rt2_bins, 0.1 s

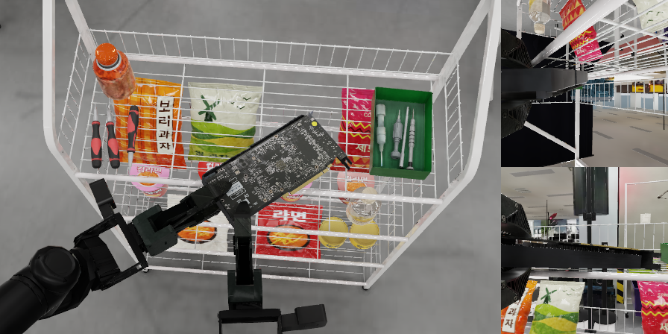R 445 52 46, 99 12 -10, -10 0 -99, 35. L 478 84 46, 59 -81 -5, 4 -3 100, 31. Camera 138 14 1090, 35 3 -94, 8 -100 0

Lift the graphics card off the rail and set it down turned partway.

0 128 128 126 131 129 128 255 128 128 126 130 129 129 255
